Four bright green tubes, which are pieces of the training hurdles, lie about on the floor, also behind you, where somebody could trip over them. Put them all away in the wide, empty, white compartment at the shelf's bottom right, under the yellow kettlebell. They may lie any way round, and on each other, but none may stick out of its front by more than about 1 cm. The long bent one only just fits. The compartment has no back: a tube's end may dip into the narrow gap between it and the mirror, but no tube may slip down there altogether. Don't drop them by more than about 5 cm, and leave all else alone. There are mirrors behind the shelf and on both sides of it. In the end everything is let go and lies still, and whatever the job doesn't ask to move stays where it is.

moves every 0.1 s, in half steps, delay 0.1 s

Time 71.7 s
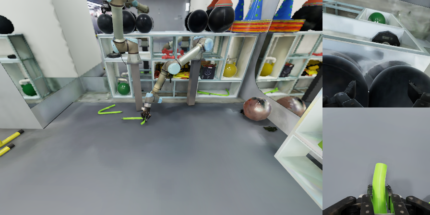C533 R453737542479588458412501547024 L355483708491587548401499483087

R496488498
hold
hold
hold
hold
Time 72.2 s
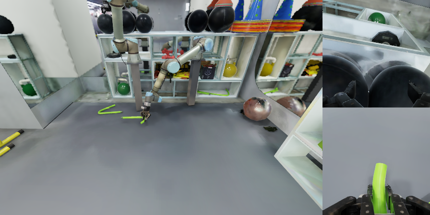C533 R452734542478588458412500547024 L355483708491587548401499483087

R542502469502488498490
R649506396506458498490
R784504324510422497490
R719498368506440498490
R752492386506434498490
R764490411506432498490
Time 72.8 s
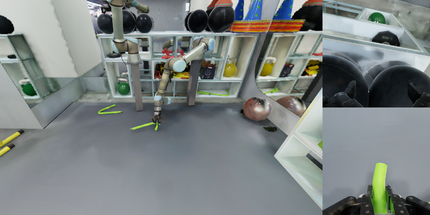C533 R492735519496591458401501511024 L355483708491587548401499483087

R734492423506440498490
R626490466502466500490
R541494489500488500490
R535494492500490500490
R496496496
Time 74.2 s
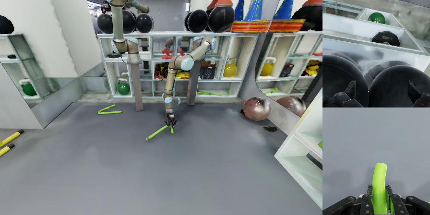C533 R529734507510592462402502478024 L355483708491587548401499483087

R631506452500468500490
R703508437498452498490
R765510437498438498490
R814512454498428498490
R716510480500450498490
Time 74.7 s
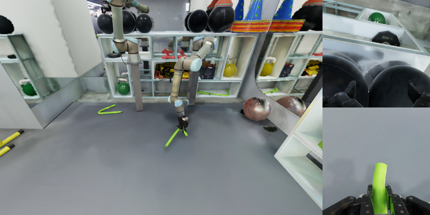C533 R568735496523591466415502448024 L355483708491587548401499483087

R730512501498446498490
R773512524498436498490
R743510522498444498490
R737510550500444498490
R760510577498438496490
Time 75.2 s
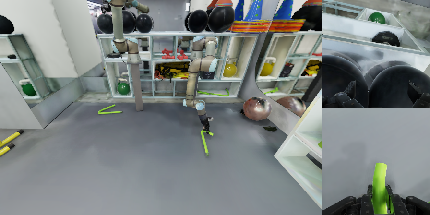C533 R624736496537591478446502416024 L355483708491587548401499483087

R732510573498444496490
R703510589498448496490
R705510612500444498490
R680508600500452498490
R644508598500460498490
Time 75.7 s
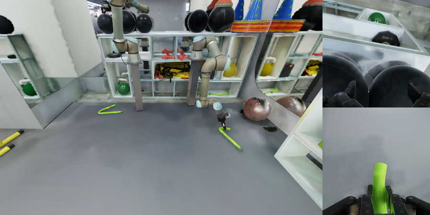C533 R677737516545589496490501401024 L355483708491587548401499483087

R630506599498462496490
R649506618498456496490
R585506580500472498490
R536504538500488500490
R507504512
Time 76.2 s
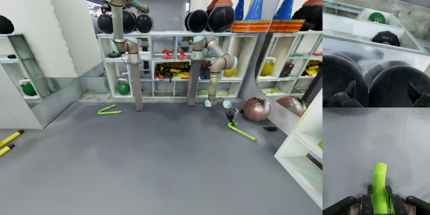C533 R703738535546589507517500401024 L355483708491587548401499483087

R500502504
hold
R500504504
hold
hold
R500502504
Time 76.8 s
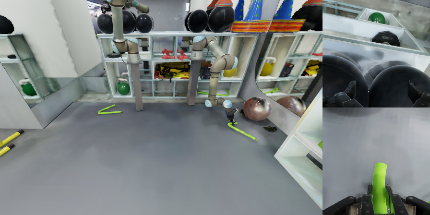C533 R703738536546589508517500401024 L355483708491587548401499483087

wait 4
R500506500
R500510500
R500514500
R500512498
R500512498
R500510498
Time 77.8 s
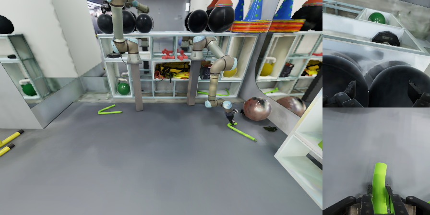C533 R703741536546589508517500401024 L355483708491587548401499483087

R500510500
R500508500
R500508498
R500506498
R500506498
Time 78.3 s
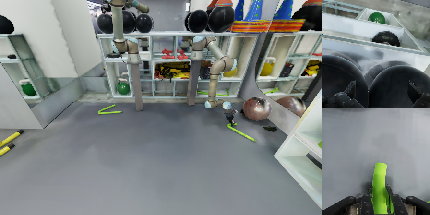C533 R703743536546589508517500401024 L355483708491587548401499483087

R500504500
R500506498
R500506498
R500506498
R500504500
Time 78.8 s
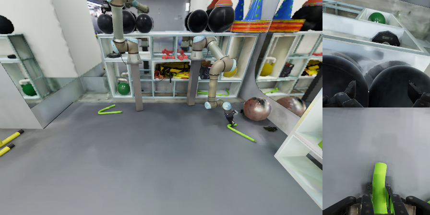C533 R703744536546589508517500401024 L355483708491587548401499483087

R500504500
R500504500
R500506498
R500506498
R500504500
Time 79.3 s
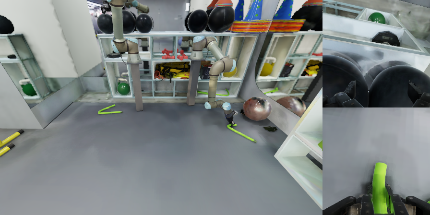C533 R703745536546589508517500401024 L355483708491587548401499483087

hold
hold
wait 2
R498502500502500500518
R498502500502500500518
R498502500500500500518
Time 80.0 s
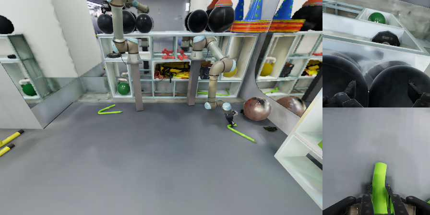C533 R703746536546588508517500401027 L355483708491587548401499483087

R500500498498500500511
hold
hold
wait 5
R502498502503500484500
R504498502506500468500
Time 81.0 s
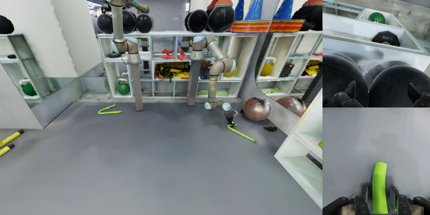C533 R703746536547588508517500401042 L355483708491587548401499483087

R504498502509500456500
R504496502507500456500
R502496502507500456500
R500496500507500456500
R500498500509500458500
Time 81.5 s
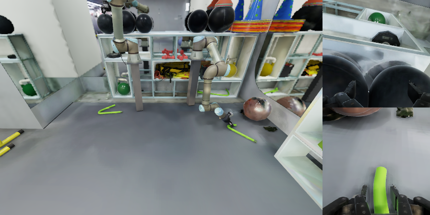C533 R704745537572568513517500401042 L355483708491587548401499483087

R500498500509500458500
R500498502504500474500
R500500500501500488500
hold
R500498496
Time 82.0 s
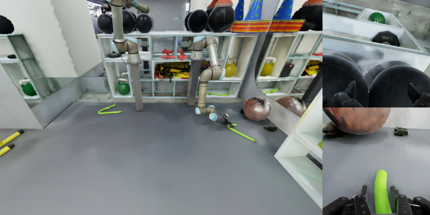C533 R704745537585550515517500402042 L355483708491587548401499483087

hold
hold
R500498496
R500498496
hold
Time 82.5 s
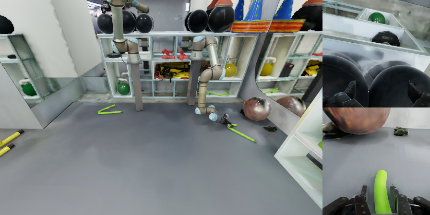C533 R704745537585550515517500402042 L355483708491587548401499483087

hold
hold
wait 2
R500500500500500500460
R500500500500500500460
R500500500500500500460
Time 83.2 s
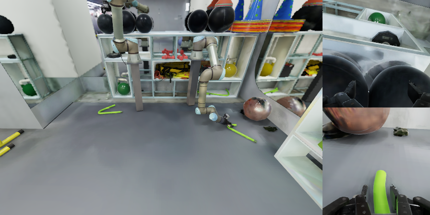C533 R704745537585550515517500402033 L355483708491587548401499483087

R500500500500500500475
R500500500500500500476
R500500500500500500476
R500500500500500500476
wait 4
R500488500
R500476500
R500466498
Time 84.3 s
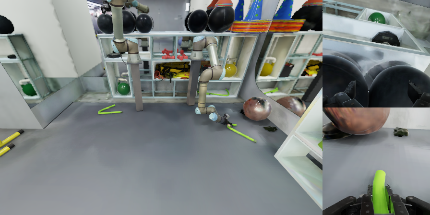C533 R704744537585550515517500402024 L355483708491587548401499483087

R500466498
R500468500
R500468500
R500468498
R500466498
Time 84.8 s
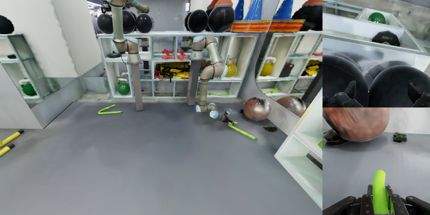C533 R704736537585550515517500402024 L355483708491587548401499483087

R500478498
R500490498
hold
hold
hold
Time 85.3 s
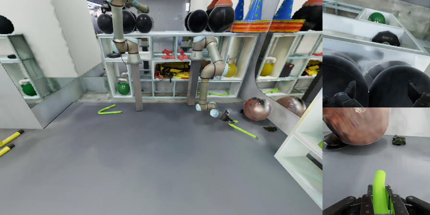C533 R704733537585550515517500402024 L355483708491587548401499483087

hold
R501500508
R504496524496496498490
R507490551492490493490
R511480573487484491490
R514472595483482487490
R515462615479480485490
R514450629477478482490
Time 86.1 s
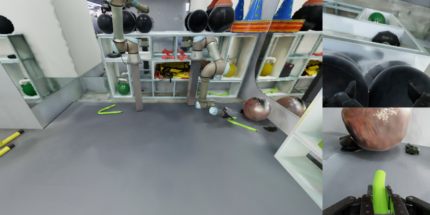C533 R706729552587546519527490404024 L355483708491587548401499483087

R515438639475476482490
R515426645473476480490
R512416647471478478490
R509408645471480478490
R507402637471482478490
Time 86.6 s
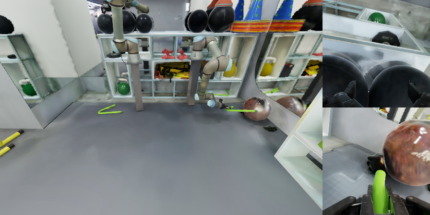C533 R709713585589537527540466415024 L355483708491587548401499483087

R506400627473484478490
R507402615475486480490
R504410598479488483490
R503422578483490487490
R500438558487494489490
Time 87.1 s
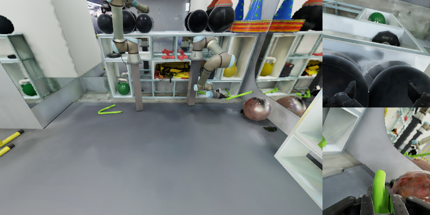C533 R710692612591529531542444428024 L355483708491587548401499483087

R502462534492496493490
R501484514
R500496502
hold
hold
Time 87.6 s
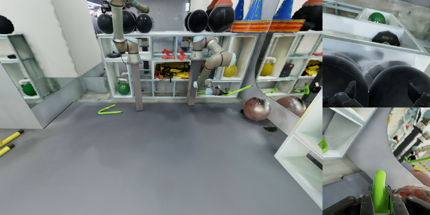C533 R711685618591527532541440432024 L355483708491587548401499483087

hold
hold
R504502506500498502490
R510512527504492504490
R522524556508482507490
R530538588511472511490
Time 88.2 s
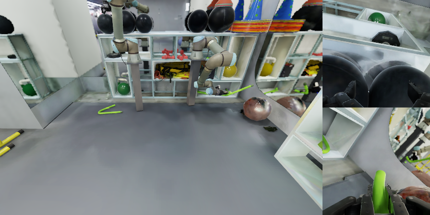C533 R712686621590528535544441433024 L355483708491587548401499483087

R534548616513464515490
R533558642515458519490
R527564662515452523490
R519568676514448527490
R508570687512446531490
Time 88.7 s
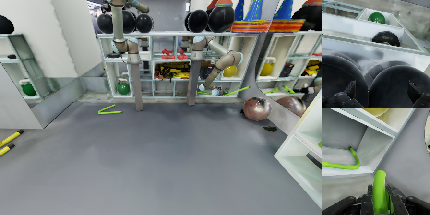C533 R719698650570534563571456445024 L355483708491587548401499483087

R493572692510446533490
R479570693504446532490
R468568686502446532490
R456562678498450532490
R447558663496454530490
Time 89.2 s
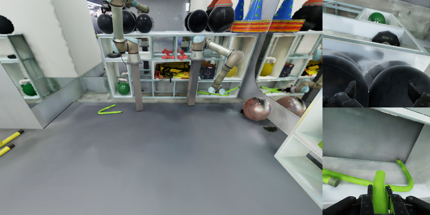C533 R716714692527543586596479480024 L355483708491587548401499483087

R442550647492458526490
R444544625493462522490
R449536603493470518490
R457528575493478514490
R471516546495486510490
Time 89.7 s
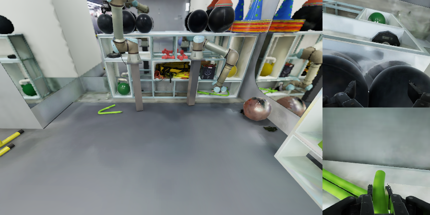C533 R706723720494549587600496509024 L355483708491587548401499483087

R485508519498494504490
R496502506
hold
R496502502
R496502502
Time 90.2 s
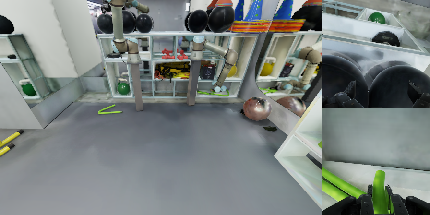C533 R702725726488550586599500515024 L355483708491587548401499483087

R496502502
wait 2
R500506504
R500512506
R500514506
R500514504
R500512504
R502512504
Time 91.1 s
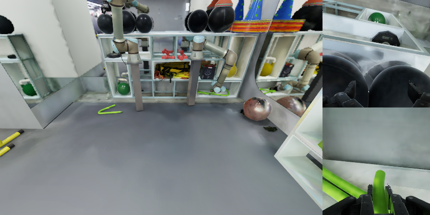C533 R702728727488550586599500515024 L355483708491587548401499483087

R500510504
R500508504
R500508504
R502506504
R500506502
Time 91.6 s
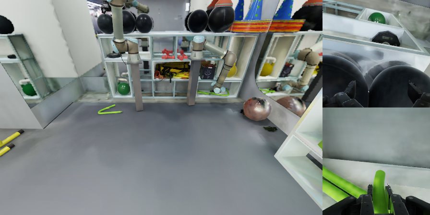C533 R702730727488550586599500515024 L355483708491587548401499483087

R500506502
R500506502
R500506502
R500504502
R502506502
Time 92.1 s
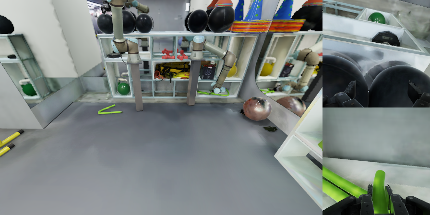C533 R702731728488550586599500515024 L355483708491587548401499483087

R500506504
R498506504
R500504502
R502504502
R500506502
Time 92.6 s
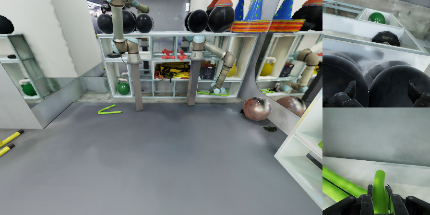C533 R702732729488550586599500515024 L355483708491587548401499483087

R500504502
hold
hold
hold
hold
R500500500500500500522
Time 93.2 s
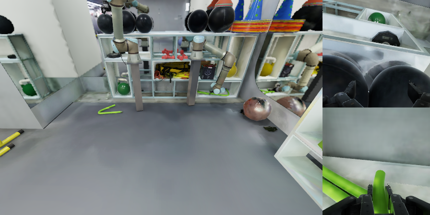C533 R702733729488550586599500515024 L355483708491587548401499483087

R500500500500500500522
R500500500500500500522
R500500500500500500515
hold
hold
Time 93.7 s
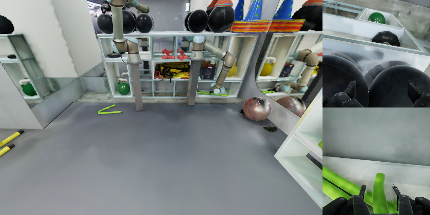C533 R702733729488550586599500515046 L355483708491587548401499483087

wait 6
R500490494
R503480488
R503470482
R505470480
R503470482
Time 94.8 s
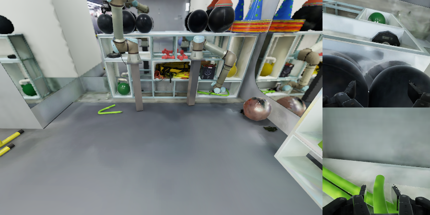C533 R702729727487550586599500515046 L355483708491587548401499483087

R505472482
R505472482
R503476484
R503486490
R502496496
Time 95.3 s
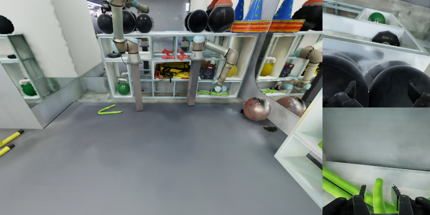C533 R703723724487550586599500515046 L355483708491587548401499483087

hold
hold
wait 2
L482522497496496498500
L439582486486484493500
L382668458471468484500
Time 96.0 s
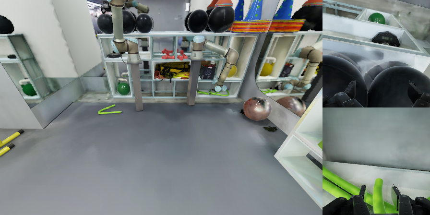C533 R703723723487550586599500515046 L353486708490588547402499481087

L343742414459454477500
L394672429473468482500
L403688395471466480500
L413716358470462474500
L426690373472466476500
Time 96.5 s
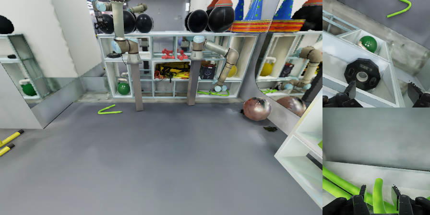C533 R703723723488550586599500515046 L327529690495597522411506454087

L460664373477470478500
L480642378481472479500
L484644373481472479500
L498562442493488489500
L501516486
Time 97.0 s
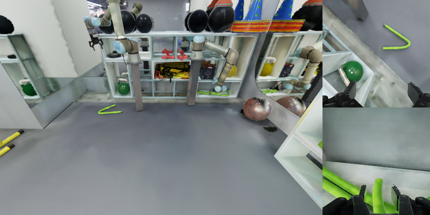C533 R703723723488550586599500515046 L318565662509599506426510433087

hold
hold
hold
L496506500
L488516499500496500500
L472534500498492500500
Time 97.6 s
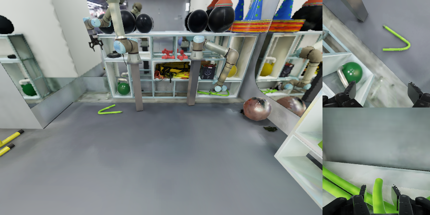C533 R703723723488550586599500515046 L318567661510599505426511433087

L458552499498488500500
L444574496496484498500
L437594490498482498500
L429614485496478498500
L427634477496476498500
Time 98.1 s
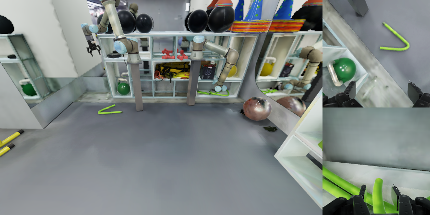C533 R703723723488550586599500515046 L307582660510599504435510425087

L430654469494474498500
L436674460496472498500
L445692448494470498500
L458704439494468496500
L475716428494468496500
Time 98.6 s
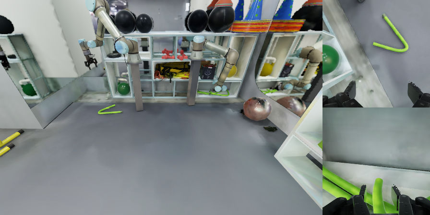C533 R703723723488550586599500515046 L292621651511599503453508412087

L495724420496468496500
L516728413494468496500
L538726410494468496500
L558722408494468496500
L578714409494470498500
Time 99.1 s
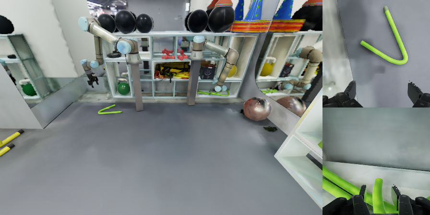C533 R703723723488550586599500515046 L294672633514599502477505403087

L594700412494470498500
L606684419496472496500
L613666425496474496500
L612646435496478496500
L610624443496480498500
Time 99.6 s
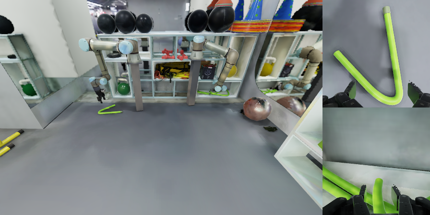C533 R703723723488550586599500515046 L316715614516599502499502400087

L599602452498482498500
L587580464498486498500
L566556476498490498500
L541534485498494500500
L516514493
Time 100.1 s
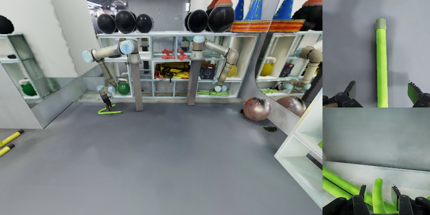C533 R703723723488550586599500515046 L336735605518598502510500401087

L502504498
hold
hold
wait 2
L502508500500500500469
L502516498500500500469
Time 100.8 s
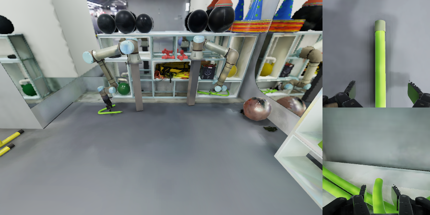C533 R703723723488550586599500515046 L337736604517599502511500401087

L502522498500500500469
L502520498500500500485
L502518498
L502518498
L502516498
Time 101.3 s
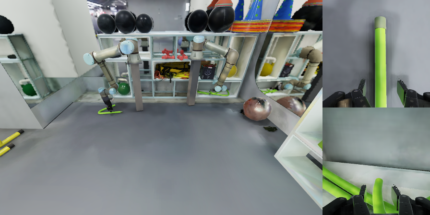C533 R703723723488550586599500515046 L337740604517599502511500401056

L502514498
L502512498
L502510498
L502510498
L502508498
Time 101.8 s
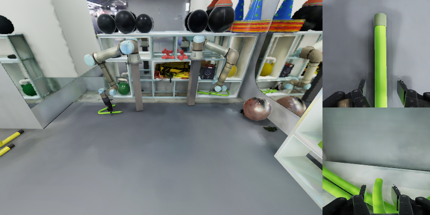C533 R703723723488550586599500515046 L337743604517599502511500401056

L502508498
L502508498
L502508498
L502506498
L502506498
